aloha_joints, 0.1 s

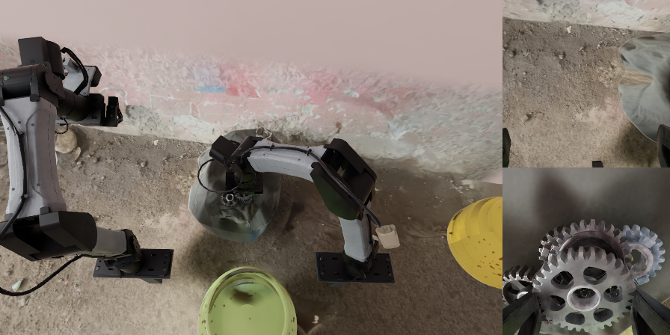R joints 56 114 80 -51 2 55, 217 9 40, 8 6 -100, 3 -100 -6, 61. L joints 14 78 97 -83 7 12, 281 357 307, 46 -1 -89, 0 -100 1, 98. Camera -171 -13 886, 49 0 -87, 2 -100 1
[0.237, 1.362, 1.701, -1.446, 0.118, 0.210, 1.00, 0.986, 1.989, 1.396, -0.885, 0.028, 0.955, 0.62]

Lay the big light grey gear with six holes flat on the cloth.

[0.237, 1.362, 1.701, -1.446, 0.118, 0.210, 1.00, 0.977, 1.972, 1.477, -0.991, 0.027, 0.948, 0.49]
